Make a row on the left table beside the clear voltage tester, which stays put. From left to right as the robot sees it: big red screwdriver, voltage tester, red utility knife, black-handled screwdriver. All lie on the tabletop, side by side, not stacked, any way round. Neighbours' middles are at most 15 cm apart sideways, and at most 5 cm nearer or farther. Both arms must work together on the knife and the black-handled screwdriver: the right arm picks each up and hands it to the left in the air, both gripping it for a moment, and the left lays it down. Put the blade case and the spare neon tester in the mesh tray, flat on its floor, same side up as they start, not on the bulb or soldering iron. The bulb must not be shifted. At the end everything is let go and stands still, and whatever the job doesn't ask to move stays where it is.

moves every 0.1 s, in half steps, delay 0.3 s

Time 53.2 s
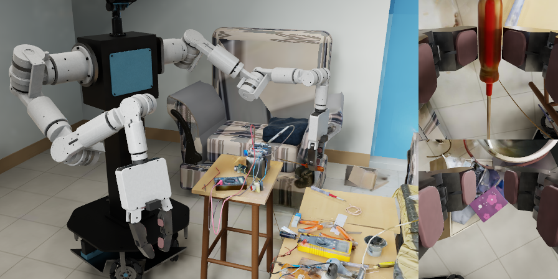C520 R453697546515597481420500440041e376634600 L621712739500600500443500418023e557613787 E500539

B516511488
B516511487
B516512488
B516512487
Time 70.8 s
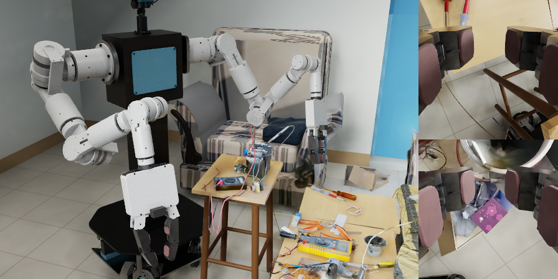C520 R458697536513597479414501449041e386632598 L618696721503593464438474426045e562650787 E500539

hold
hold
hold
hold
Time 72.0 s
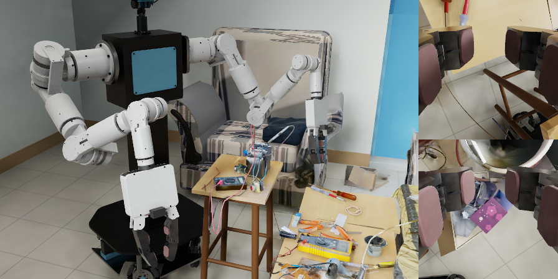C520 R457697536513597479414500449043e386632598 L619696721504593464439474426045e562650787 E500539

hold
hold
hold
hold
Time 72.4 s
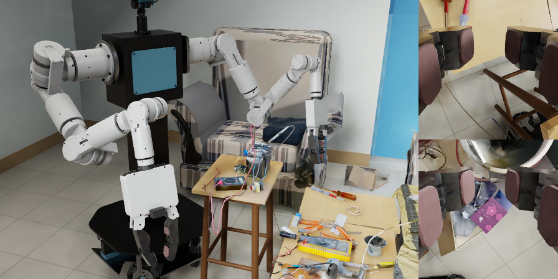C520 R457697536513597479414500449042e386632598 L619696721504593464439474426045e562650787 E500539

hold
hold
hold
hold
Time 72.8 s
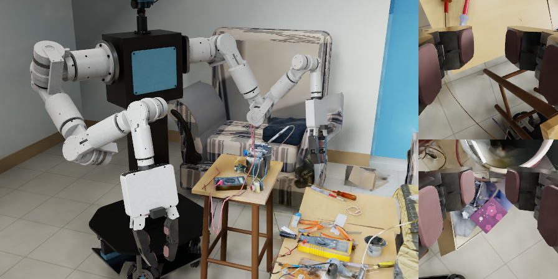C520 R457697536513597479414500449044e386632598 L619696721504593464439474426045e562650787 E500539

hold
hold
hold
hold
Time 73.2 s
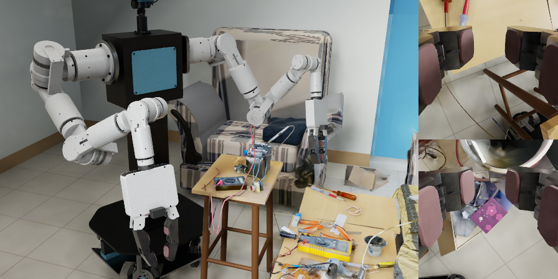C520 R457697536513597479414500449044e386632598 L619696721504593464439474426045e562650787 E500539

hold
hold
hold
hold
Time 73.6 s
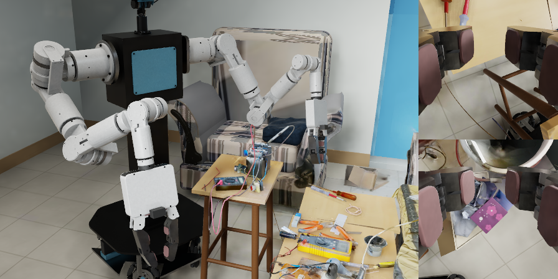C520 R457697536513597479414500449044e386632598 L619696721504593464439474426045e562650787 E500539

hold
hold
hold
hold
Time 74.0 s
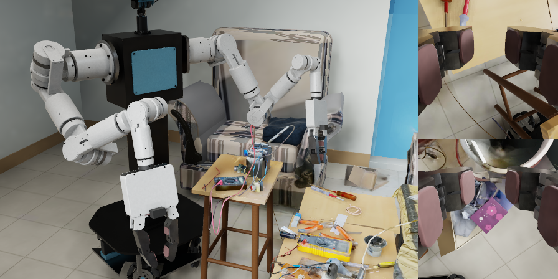C520 R457697536513597479414500449044e386632598 L619696721504593464439474426045e562650787 E500539

hold
hold
hold
hold
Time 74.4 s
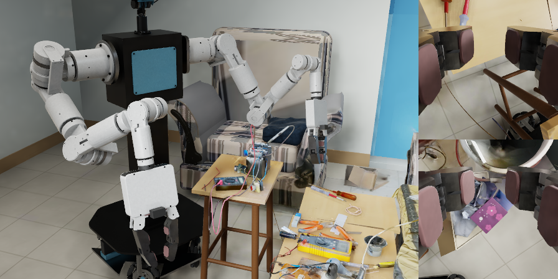C520 R457697536513597479414500449045e386632598 L619696721504593464439474426045e562650787 E500539

hold
hold
hold
hold
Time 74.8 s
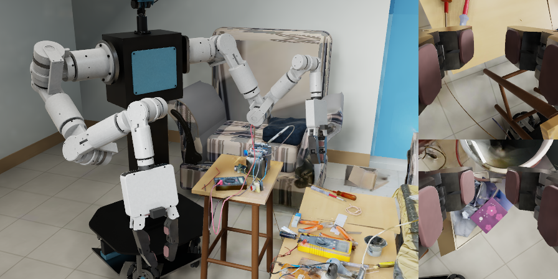C520 R457697536513597479414500449045e386632598 L619696721504593464439474426045e562650787 E500539

hold
hold
hold
hold
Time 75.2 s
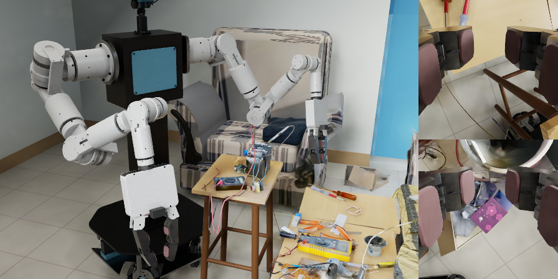C520 R457697536513597479414500449045e386632598 L619696721504593464439474426045e562650787 E500539

hold
hold
hold
hold
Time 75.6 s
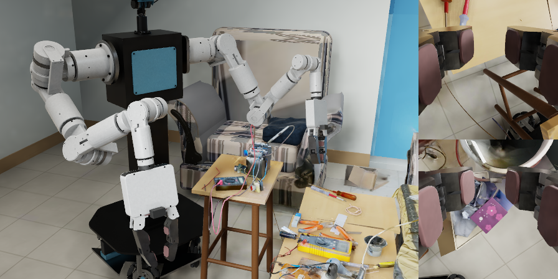C520 R457697536513597479414500449045e386632598 L619696721504593464439474426045e562650787 E500539

hold
hold
hold
hold
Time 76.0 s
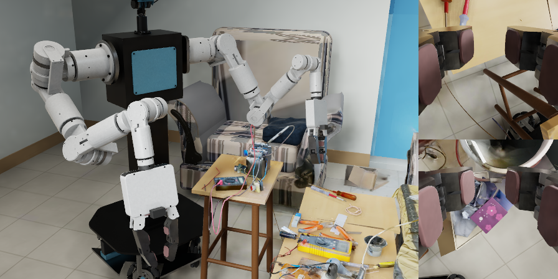C520 R457697536513597479414500449045e386632598 L619696721504593464439474426045e562650787 E500539

R500512500e500512500 L500514500e500514500
R500516500e500514500 L500516500e500516500
R500512500e500510500 L500512500e500512500
R500506500e501506498 L500506500e500506500
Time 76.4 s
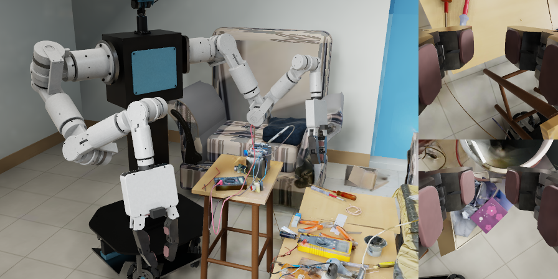C520 R457698536513597479414500449046e386633598 L619696721504593464439474426045e562650787 E500539

R498506499e501506498 L500506500e503508500
R500506500e501508498 L500506500e503508500
R500506500e503508497 L499506502e504510501
R499506502e501510496 L500506500e506510499
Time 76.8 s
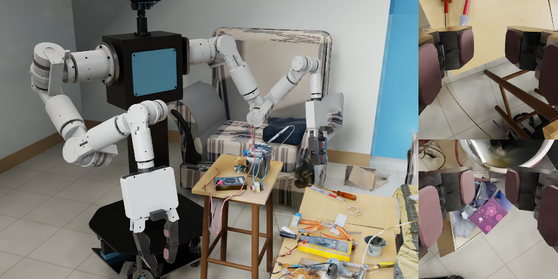C520 R457699536513597479414500449045e385634599 L619698720504593464439474426045e562651787 E500539

R500506500e501510496 L500506500e507512498
R500506500e502510494 L498506499e507512498
R500506500e503508497 L500508500e503510500
R498504499e501504498 L502504501e503506500
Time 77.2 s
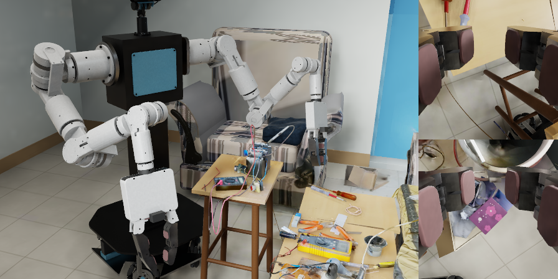C520 R457701536512597480414500449046e385635599 L618699721503593464439473426045e562652787 E500539

R500506500e501506498 L500506500e503508500
R500506500e501508498 L498506499e503508500
R500506500e503508497 L500506500e506510499
R500504500e503506497 Le506508499
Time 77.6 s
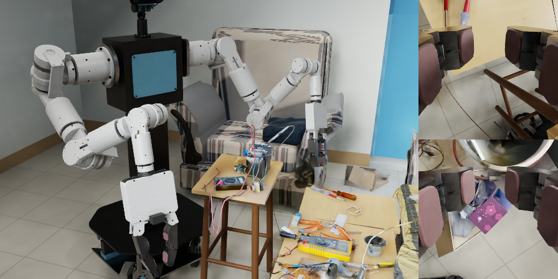C520 R457702536512597480414500449046e385636599 L619700721504593464439473426045e562653787 E500539

Re504506495 Le507508498
Re504506495 Le507508498
Re502506494 Le508508499
Re502506494 Le508508499
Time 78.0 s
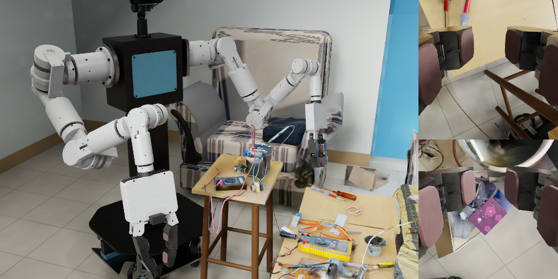C520 R457702536512597479414500449046e385637599 L619700721504593464439474426045e562654787 E500539

hold
hold
hold
hold
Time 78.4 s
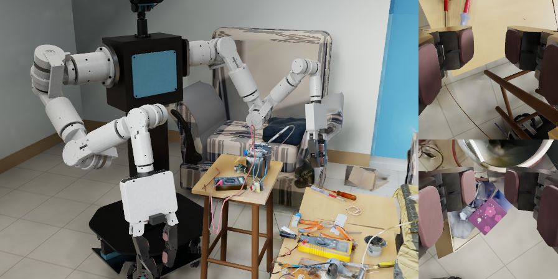C520 R457702535512597479414500450046e385637599 L619700721504593464439474426045e562654787 E500539

hold
hold
L498500483500504500500 B500501506
L497500466 B500502512
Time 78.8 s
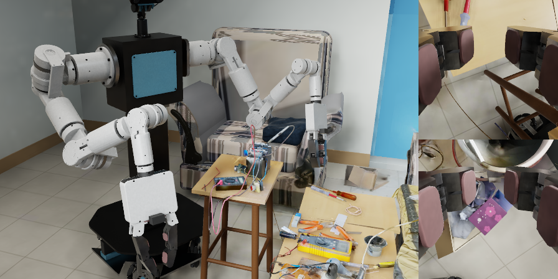C520 R457702535512597479414500450046e385637599 L619700721504593464438474426045e562654787 E500539

L495500459500504500500 B500503516
L495502459500506500500 B500504519
L494500461500506500500 B500504521
L494500461500506500500 B500505523
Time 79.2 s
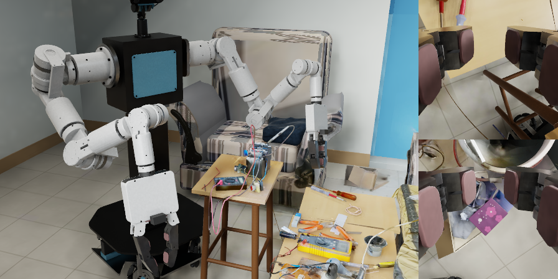C520 R459702536512597479414500449046e387637598 L618701718503593464437474427045e562653786 E500539

L496500459 B500505523
L495502461500506500500 B500505523
L494500459500506500500 B500505524
L494500459500506500500 B500505524
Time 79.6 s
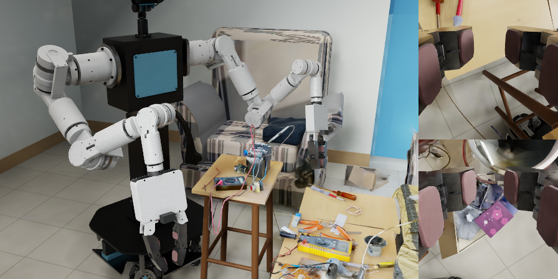C520 R466702538513597480416500445046e392637598 L618701717503593464437474427045e562652788 E500539

L494500459 B500505524
L495502462500506500500 B500505524
L494502460500506500500 B500505524
L494500460500506500500 B500505523
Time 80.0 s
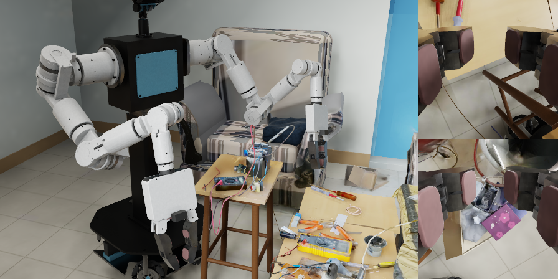C520 R474702540514597480418500442046e398637597 L618701717503593464437474427045e561650790 E500539

L493500459 B500505523
L494500459500504500500 B500505523
L493500460500506500500 B500504524
L496500460500506500500 B500504524
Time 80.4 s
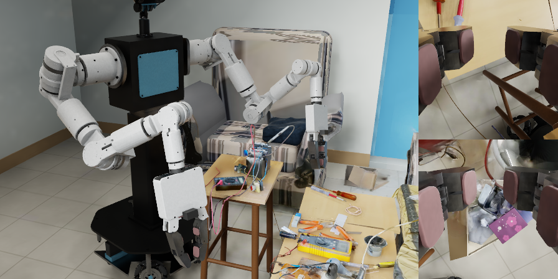C520 R483702543515597481421500439045e404637597 L618701717503593464437474427045e561648791 E500539

L496500460500506500500 B500504524
L494500460500506500500 B500505524
L494500460500506500500 B500505524
L495502460 B500505523
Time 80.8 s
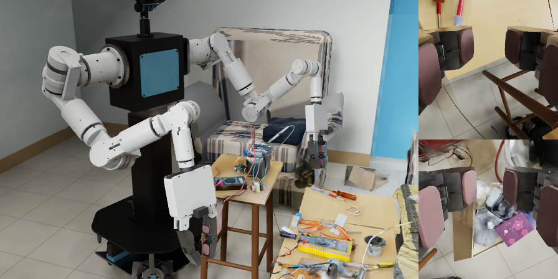C520 R490702546515597482423500436045e409637597 L618701717503593464437474427045e560647793 E500539

L495500460500506500500 B500505523
L493500459500506500500 B500505523
L494500461500506500500 B500505523
L493502459 B500505524
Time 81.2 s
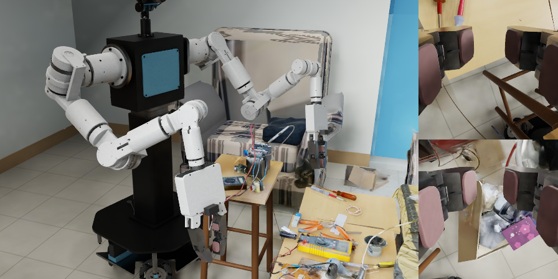C520 R498702550516597482426500433045e415637597 L618701718503593464437474427045e559645794 E500539

L495500461500504500500 B500505524
L494500459500506500500 B500505524
L495500459500506500500 B500505524
L495500459500506500500 B500504524
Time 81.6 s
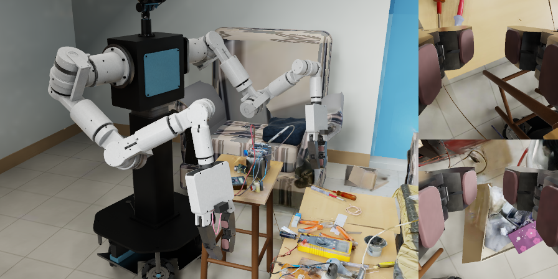C520 R506702554517597483429500430044e421637597 L618701718503593464437474427045e558642796 E500539

L494500460500506500500 B500504523
L494500460500506500500 B500504523
L495500460 B500505523
L495500460500504500500 B501505524
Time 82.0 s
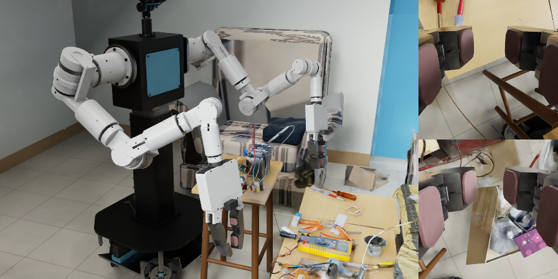C520 R513702558518597484432500427043e427637598 L618701718503593464437474427045e557640797 E500539

L494500461500506500500 B501505524
L494500461500506500500 B501505524
L495500458500506500500 B500505524
L494502459500506500500 B500505523
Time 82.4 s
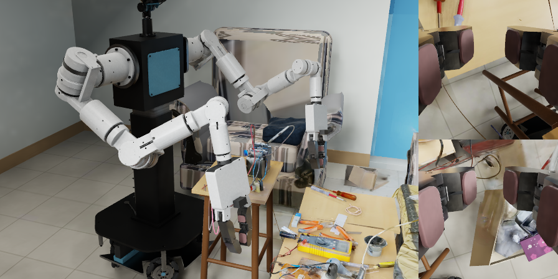C520 R521702562518597484434500424044e433637599 L618701718503593464437474427045e556637798 E500539

L495500461500506500500 B500505523
L496500461 B500504523
L495498459500504500500 B500504523
L494500460500506500500 B500504524
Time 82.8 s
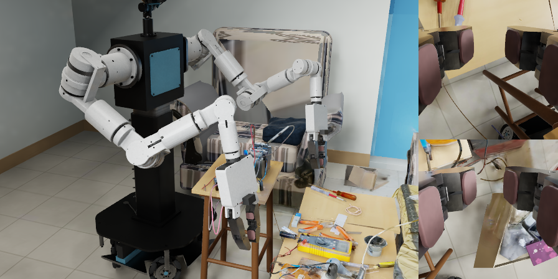C520 R528702567519597485438500422043e439637600 L618701718503593464437474427045e554634799 E500539

L494500460500506500500 B500505524
L495500460500506500500 B500505524
L495500460500506500500 B500505524
L494500461500506500500 B500505524
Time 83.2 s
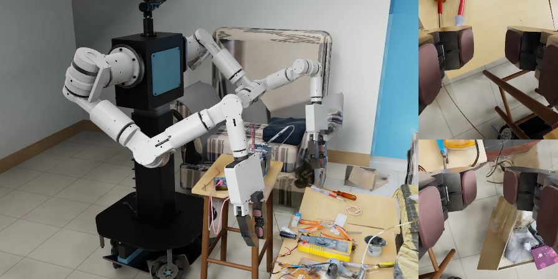C520 R535702571519597486441500419042e444637601 L618701718503593464438474426045e553631800 E500539

L494500461 B500504523
L494500461500506500500 B500504523
L494500459500506500500 B500504523
L494498459500506500500 B500505523
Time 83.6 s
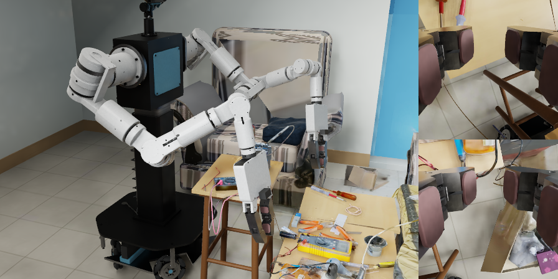C520 R542702577520597487444500417042e450637603 L618701718503593464438474426045e552627801 E500539

L493500459 B500505524
L496500460500504500500 B500505524
L494500459500506500500 B500505524
L494498459500506500500 B500505524
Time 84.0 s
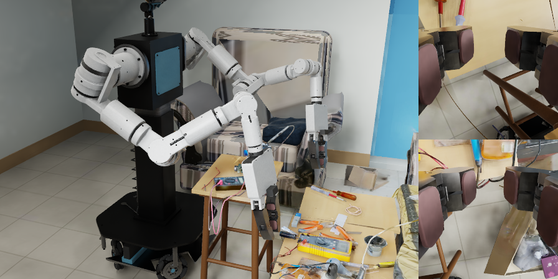C520 R548702582520597487447500415042e455637605 L618701718503593464437474427045e550622801 E500539

L495500459500506500500 B500504524
L495500459500506500500 B500504523
L494498460500506500500 B499504523
L494498460 B499505523
